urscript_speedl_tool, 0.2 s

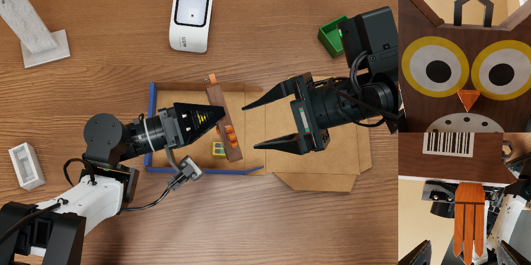R 60 586 210, -89 45 -9, 29 39 -87, 53. L 4 672 259, 96 -7 27, -1 96 28, 77. Camera 905, -4 95 32, 100 4 0

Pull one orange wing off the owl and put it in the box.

speedl(in_tool([0.002, 0.001, -0.004, 0.02, 0.03, 0.00]), a=5) # right
rq_move(109) # right
speedl(in_tool([0.001, -0.003, 0.000, 0.01, -0.01, 0.01]), a=5) # left
rq_move(104) # left
